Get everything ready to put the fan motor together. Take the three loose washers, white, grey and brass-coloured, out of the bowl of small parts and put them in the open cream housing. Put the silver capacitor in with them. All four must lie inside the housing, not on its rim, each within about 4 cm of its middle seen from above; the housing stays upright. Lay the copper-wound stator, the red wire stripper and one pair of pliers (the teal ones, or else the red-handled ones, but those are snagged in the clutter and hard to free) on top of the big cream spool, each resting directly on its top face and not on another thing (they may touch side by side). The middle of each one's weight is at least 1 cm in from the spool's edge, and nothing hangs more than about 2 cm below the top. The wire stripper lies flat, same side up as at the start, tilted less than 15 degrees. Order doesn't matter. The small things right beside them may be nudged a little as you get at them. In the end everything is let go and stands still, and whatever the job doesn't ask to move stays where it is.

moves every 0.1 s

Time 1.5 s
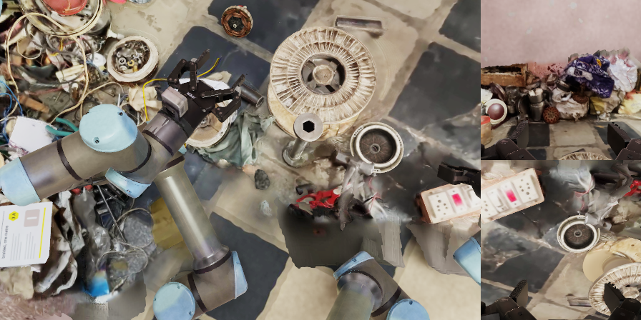C577 R616719296502588547400499507087 L486677346562509578578498438088

L493477545512516497500
L492482540510516499500
L492485537510516500500
L492489532509515502500
L492493529508515503500
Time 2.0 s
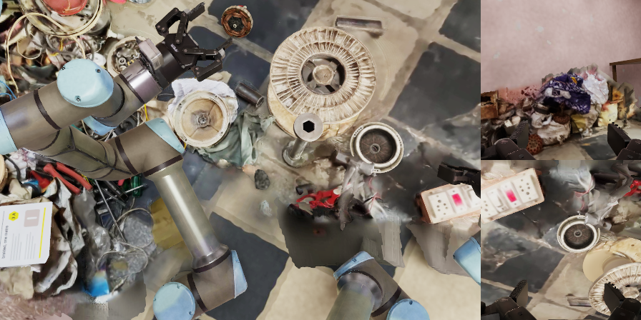C577 R616719296502588547400499507087 L483669363580497560560510421088

L491497526506514505500
L491500525506514506500
L490503523506513508500
L490504520506513509500
L489507519505513511500
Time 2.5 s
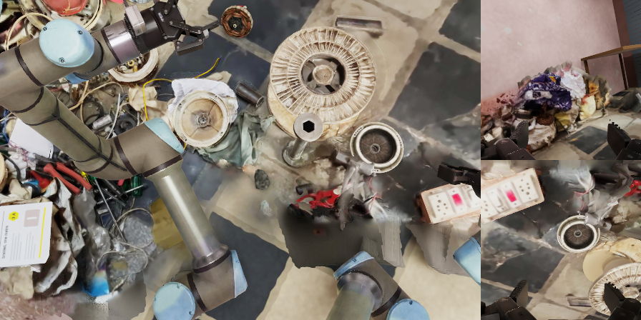C577 R616719296502588547400499507087 L479670374590500543542522412088

L488509519504512513500
L485512520504510515500
L483515522503509515500
L481515521503507517500
L479516522503506518500
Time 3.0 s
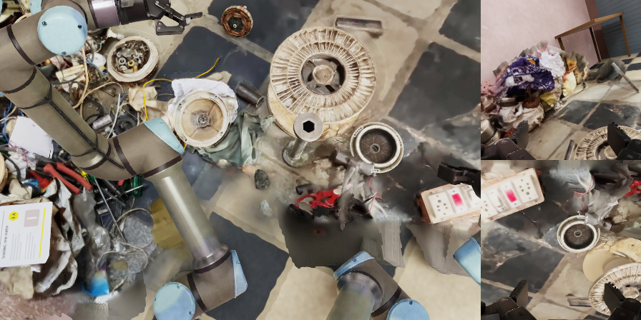C577 R616719296502588547400499507087 L471677384593522528519536409088

L474518525503504520500
L471519528503503521500
L465520530502500522500
L463519531502498523500
L457519534502496524500
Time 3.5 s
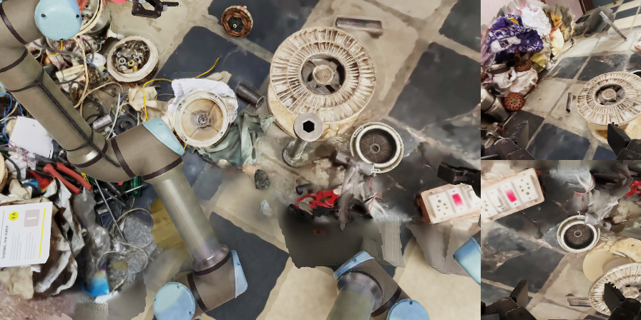C577 R616719296502588547400499507087 L457685397583548527505543410088

L452520536502495524500
L449521536501494523500
L448522535501493522500
L445528533499492522500
L444533532498492522500
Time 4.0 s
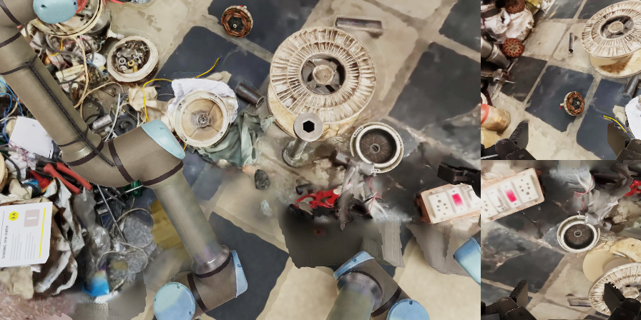C577 R616719296502588547400499507087 L431698415554576536497544410088

L447542527495494520500
L451546523494496517500
L460555512492499514460
L467559506491500512460
L472564502490501510460
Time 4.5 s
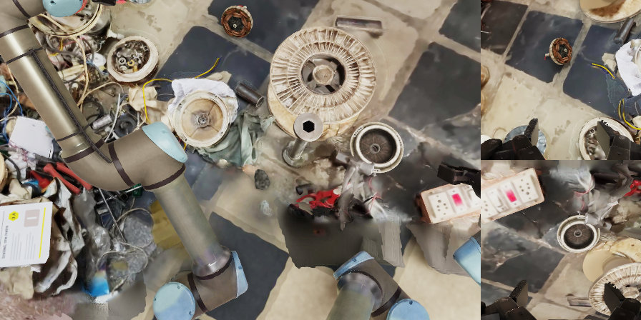C577 R616719296502588547400499507087 L412722423532590529491533406060

L473561502492501509470
L474559498492501509486
L474556496493501510493
L474559493492501510500
L475562491492501509500
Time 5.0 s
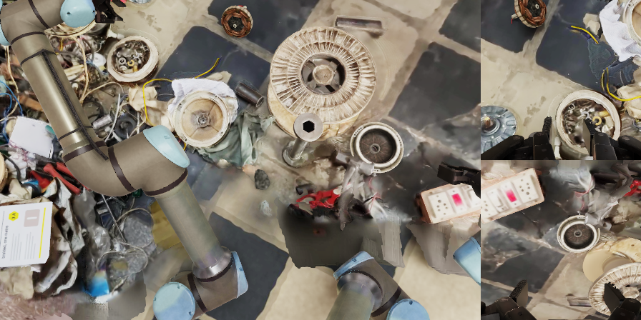C577 R616719296502588547400499507087 L399751421518597516486519403038

L476559488492501509500
L477560486492502509500
L478558484492502509500
L480557483493502509500
L483551485494501507500
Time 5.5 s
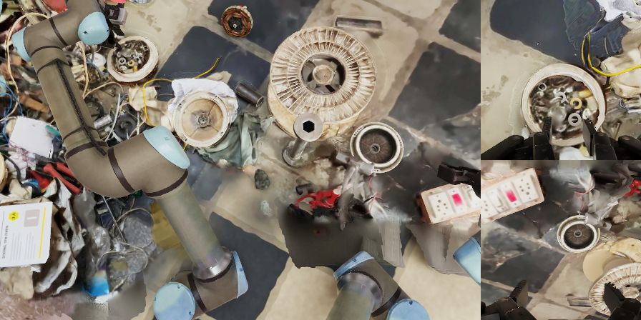C577 R616719296502588547400499507087 L389778415505600504482504402038

L485546488495501506500
L488532494497501503500
L490527497498501502500
L495513500
L498507500
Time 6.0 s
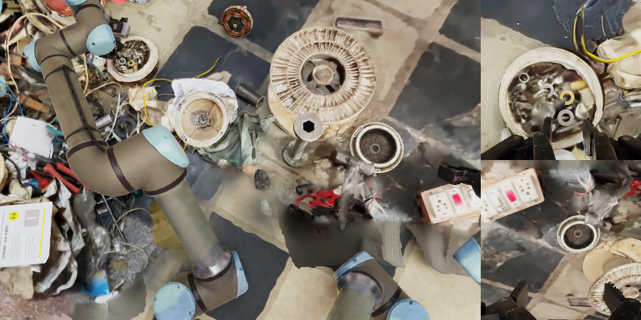C577 R616719296502588547400499507087 L385790413500600500481500402038

hold
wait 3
L498509500500497500500
L495517501500494500500
L493528501500491500500
L493532501500491500500
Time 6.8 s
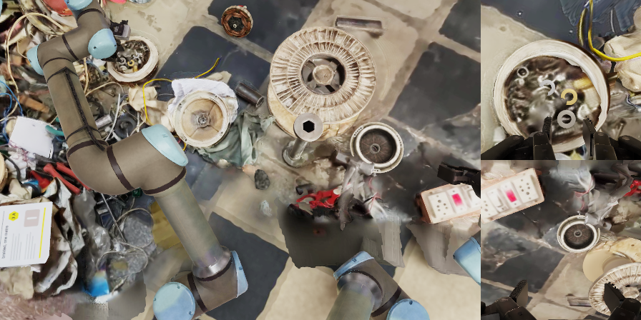C577 R616719296502588547400499507087 L383797413500600500488500401038

L496528500500495500500
L498519500
L500511500
L500508500
L500505500
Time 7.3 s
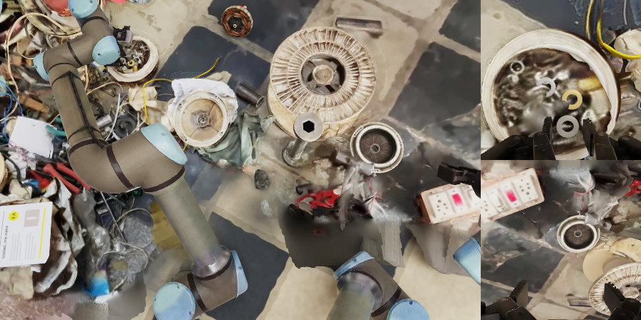C577 R616719296502588547400499507087 L383804413500600500491500400038

L500503500
L500502500
L500503500
L500503500
L500503500
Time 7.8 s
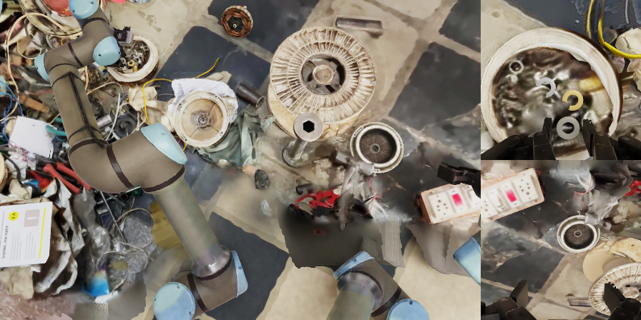C577 R616719296502588547400499507087 L383805413500600500491500400038

L500502499
L500503499
L500503499
L500503499
L500503499
L500503499
L500503499
L500503499
L501503499
L500503499
L500503499
L501503499
L501503499
L501503499
L501503499
L500503499
L500503499
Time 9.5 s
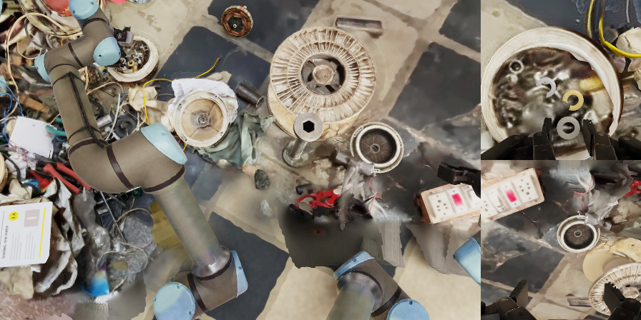C577 R616719296502588547400499507087 L382806413500600501491501400038

L501502499499500500470
L501502499499500500470
L501500499499500500472
L501499498499500499483
L501499499500500499483
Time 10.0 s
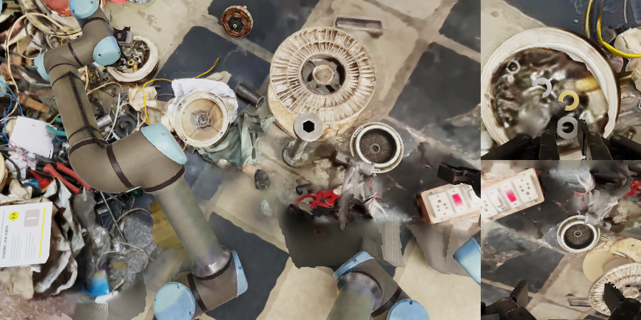C577 R616719296502588547400499507087 L382805413500600500491500400025

L501499499500500500483
L500492500
L500486500
L501475500
L501468501
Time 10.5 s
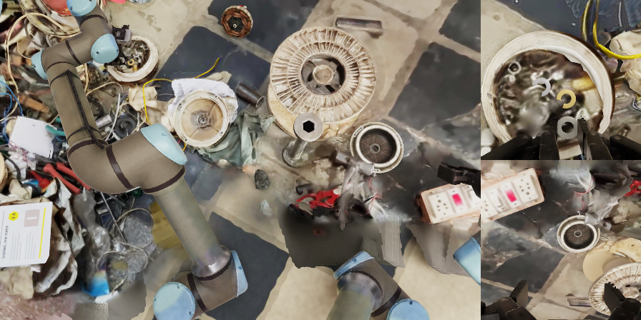C577 R616719296502588547400499507087 L383801412500600499491499400025

L501471501
L500478501
L500488501
L500492501
L500496501
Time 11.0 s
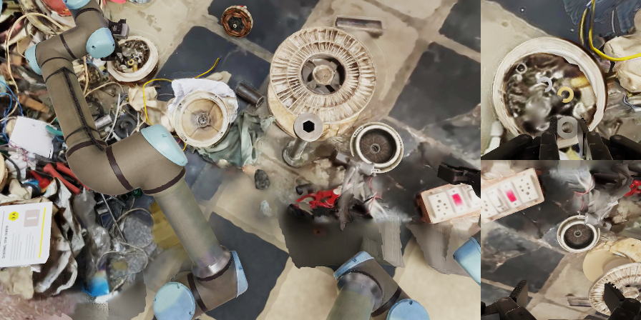C577 R616719296502588547400499507087 L383795412500600499491499400025

L500496501
L500496501
L500497501
L501498500
L501498500
L501498500
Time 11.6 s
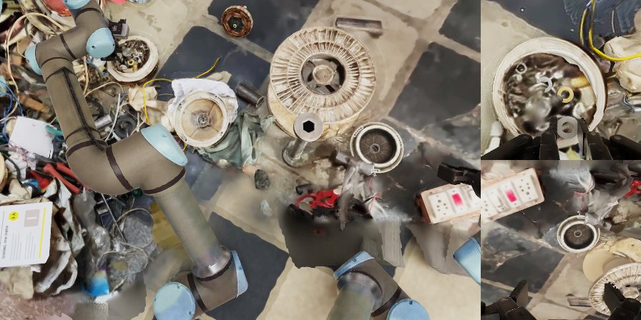C577 R616719296502588547400499507087 L383795412500600499491499400025

L500496501
L500496501
L500496501
L500497500
L500497500
L501498500
L501498500
L506492499
L512485498
L526472495500502500490
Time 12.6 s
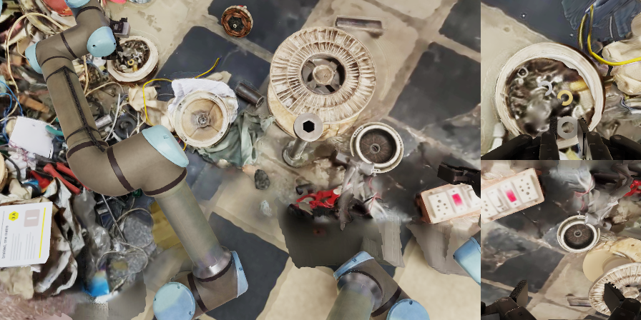C577 R616719296502588547400499507087 L385791412500600499491499400025

L536465492
L549458489500504500490
L554458488500503500490
L561461487500504500490
L563466486501503500490
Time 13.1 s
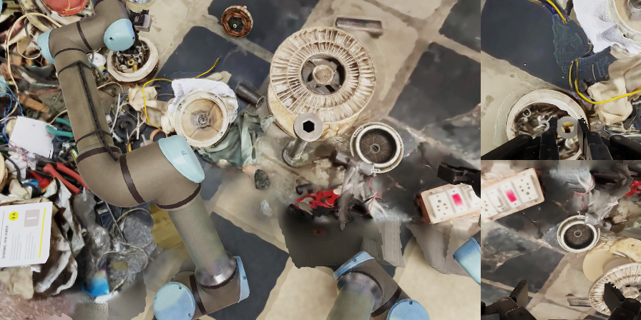C577 R616719296502588547400499507087 L408774407500600499486499401025

L567474485501504500490
L568478485501504500490
L570485485500504500490
L570489484500503500490
L571493484500503500490
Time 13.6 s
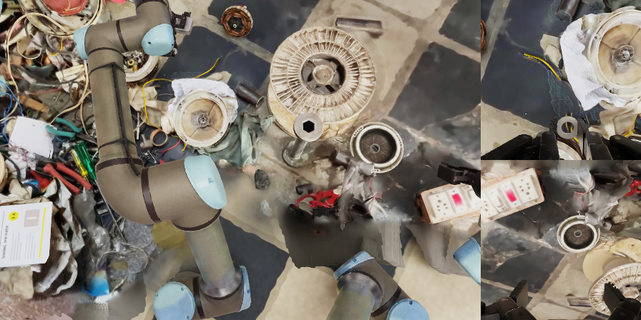C577 R616719296502588547400499507087 L436767400500600499480499402025

L571493484500503500490
L571493485500504500490
L570493484500504500490
L570494484500504500490
L571494484500503500490
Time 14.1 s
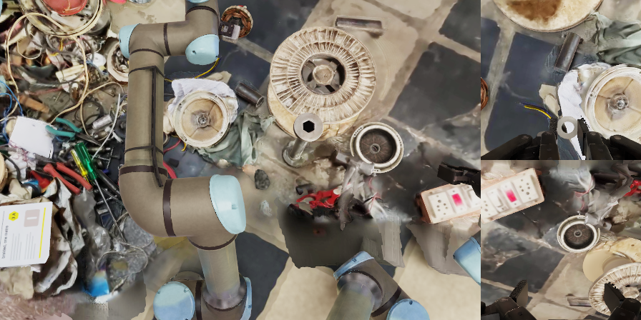C577 R616719296502588547400499507087 L468765393500600499475499403025

L571494484501503500490
L571494483501503500490
L570494482500503500490
L570494482500503500490
L569495480500504500490
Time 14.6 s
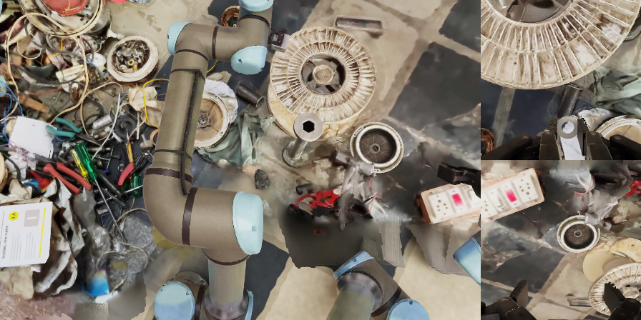C577 R616719296502588547400499507087 L504762384500600500470500405025

L569497479500504500490
L568498477500504500490
L568498476500503500490
L568499473500503500490
L567499472500503500490
